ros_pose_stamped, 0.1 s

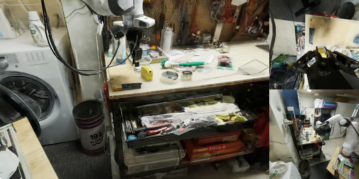R 635 -35 108, 3 -4 -100, 43 90 -2, 31. Camera 154 -569 416, 56 63 -54, 75 -66 -1
pose: {position: {x: 0.6350, y: -0.0351, z: 0.1080}, orientation: {x: 0.218, y: 0.976, z: -0.015, w: 0.021}}
gripper: {position: 0.0307}

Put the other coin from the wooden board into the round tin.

pose: {position: {x: 0.6055, y: -0.0038, z: 0.1110}, orientation: {x: 0.227, y: 0.974, z: 0.000, w: 0.016}}
gripper: {position: 0.0308}
